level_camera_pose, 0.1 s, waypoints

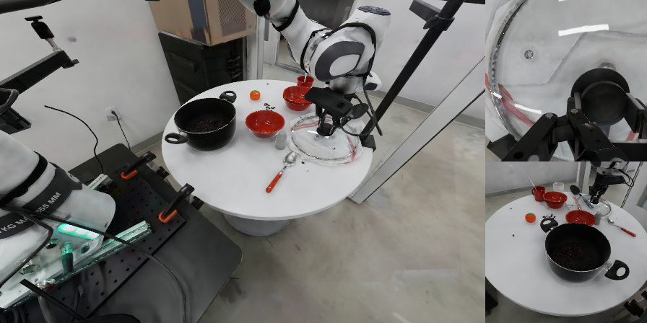R 304 407 508, 7 99 8, -60 -2 80, 44. Camera 472, -3 76 65, 100 4 0
R576602377507599508440498580044

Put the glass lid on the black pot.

R574584377507599507440498580004
